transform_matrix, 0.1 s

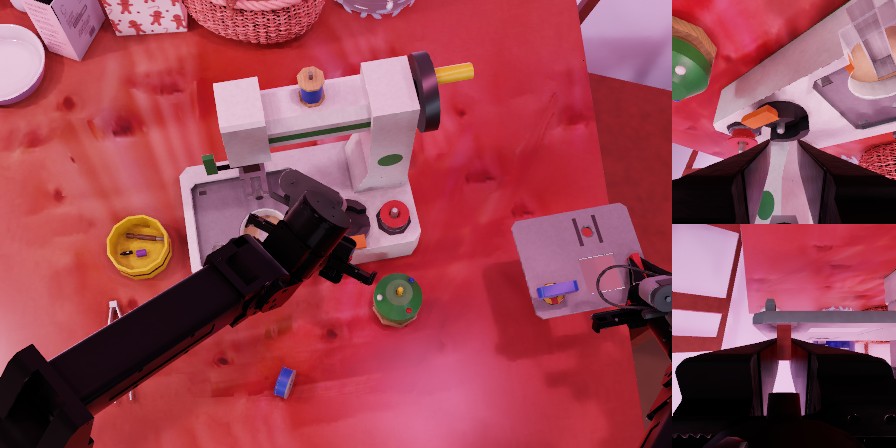R 287 -417 170, 85 14 -51, -16 99 0, 8. L 355 -44 117, 50 -31 -81, 51 86 -1, 22. Camera -13 -43 1106, 36 -1 -93, -3 -100 0
right matrix: -0.501 -0.158 0.851 0.287 -0.083 0.987 0.135 -0.417 -0.862 -0.003 -0.507 0.170; gripper: 0.008
left matrix: -0.697 0.509 0.505 0.355 0.404 0.861 -0.310 -0.044 -0.592 -0.012 -0.806 0.117; gripper: 0.022

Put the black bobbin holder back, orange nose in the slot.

right matrix: -0.501 -0.158 0.851 0.287 -0.083 0.987 0.135 -0.417 -0.861 -0.003 -0.508 0.170; gripper: 0.000
left matrix: -0.658 0.525 0.540 0.368 0.411 0.851 -0.327 -0.057 -0.632 0.007 -0.775 0.113
